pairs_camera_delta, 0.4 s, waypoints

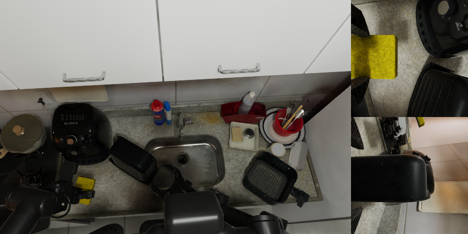R -111 271 1245, -86 -44 27, 52 -73 44, 95. L -398 319 1111, 5 17 98, 98 17 -8, 65. Camera 1377, 0 -42 -91

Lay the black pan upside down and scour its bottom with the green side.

R: position x=-55 y=-29 z=+17 rotation rx=+0.5 ry=-0.1 rz=+0.1 | L: position x=+0 y=+0 z=+0 rotation rx=+0.0 ry=+0.0 rz=-0.1 grip=-11
